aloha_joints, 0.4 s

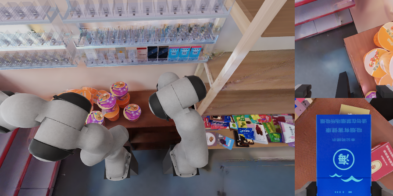R joints 83 20 -69 -159 65 157 136, 353 -223 88, 4 4 -100, -68 73 1, 53. L joints 35 -10 34 -127 6 119 41, 174 700 346, 0 0 -100, 94 -35 0, 78. Camera -191 12 1104, 52 -1 -85, -4 -100 -2
[0.610, -0.166, 0.590, -2.223, 0.106, 2.082, 0.708, 1.00, 1.451, 0.355, -1.197, -2.779, 1.131, 2.743, 2.374, 0.68]

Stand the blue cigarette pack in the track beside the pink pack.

[0.610, -0.166, 0.590, -2.223, 0.106, 2.082, 0.708, 1.00, 1.441, 0.213, -1.162, -2.759, 1.054, 2.826, 1.921, 0.65]
